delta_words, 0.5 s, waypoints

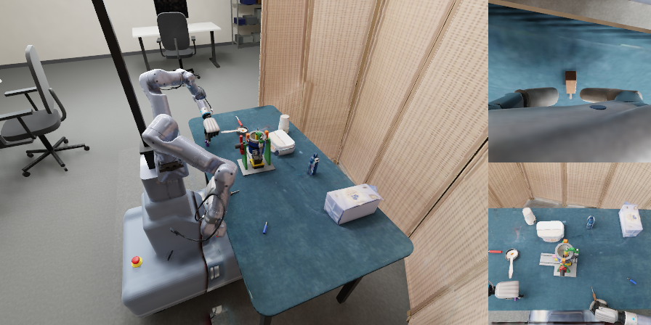R -102 839 758, 48 82 31, -53 -1 85, 23, tips -8 109 108, -24 131 133, -28 82 82, -48 88 81, -64 89 70. L -237 829 1192, -24 97 -11, 41 0 -91, 25, tips -17 107 106, -2 129 134, 8 89 66, 27 85 67, 45 85 61. Camera 873, -1 65 76, 100 1 0

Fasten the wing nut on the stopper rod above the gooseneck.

R right 0 open 7t500500500i500500500 L left 2 down 8 near 2 tipaway 0 close 1t500500500i500500500r500500500
